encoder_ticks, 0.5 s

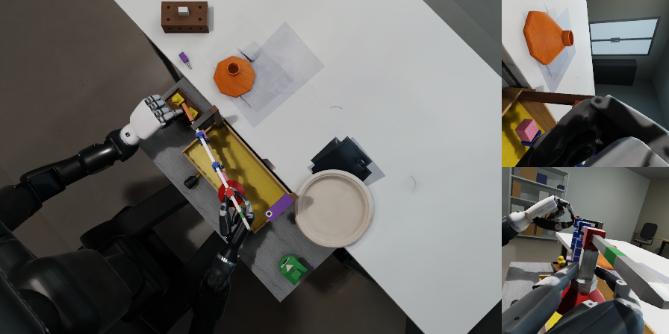R joints -12 -16 31 -4 13 1 -18, 412 -9 105, 29 95 12, 93 -31 21, 17, tips -10 89 177, -15 129 188, -23 87 125, -40 84 125, -57 84 116. L joints -9 22 -13 1 76 4 41, 450 228 142, 91 -34 -23, 20 -10 97, 0, tips 21 106 167, 22 136 171, 26 104 118, 46 107 114, 62 108 107. Camera 437 -63 1102, 6 8 -100, 80 -61 0
1906,1867,2400,1998,2195,2062,1844,17,-10,89,177,-15,129,188,-23,87,125,-40,84,125,-57,84,116,1945,2299,1902,2061,2910,2097,2520,0,21,106,167,22,136,171,26,104,118,46,107,114,62,108,107

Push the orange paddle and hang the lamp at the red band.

1903,1872,2402,1996,2192,2075,1841,18,-10,89,177,-15,128,188,-23,87,125,-40,84,125,-57,84,116,1945,2299,1902,2061,2910,2097,2520,0,21,105,167,22,136,171,26,104,118,46,107,114,62,108,107
